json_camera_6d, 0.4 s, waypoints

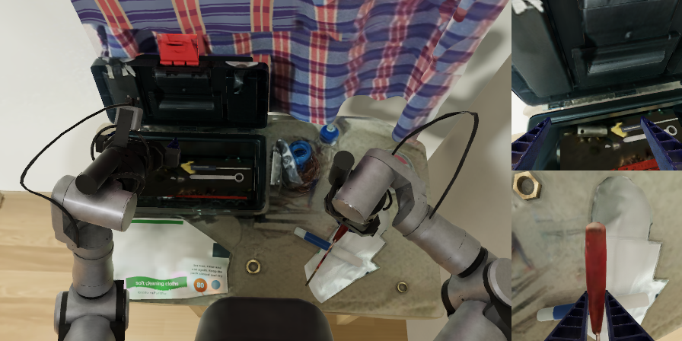R 204 125 1063, 8 30 95, 80 55 -24, 20. L -224 -74 1001, 15 -49 86, 98 19 -6, 103. Camera 1090, 0 -40 -91
{"right": {"position": [0.204, 0.125, 1.063], "rotation": [0.595, -0.779, 0.198, 0.800, 0.550, -0.241], "gripper": 0.020}, "left": {"position": [-0.224, -0.074, 1.001], "rotation": [0.133, -0.851, -0.509, 0.980, 0.189, -0.060], "gripper": 0.103}}

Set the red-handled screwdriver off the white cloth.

{"right": {"position": [0.148, 0.110, 1.072], "rotation": [0.851, -0.524, 0.027, 0.498, 0.792, -0.353], "gripper": 0.000}, "left": {"position": [-0.224, -0.074, 1.001], "rotation": [0.133, -0.851, -0.509, 0.980, 0.189, -0.060], "gripper": 0.103}}
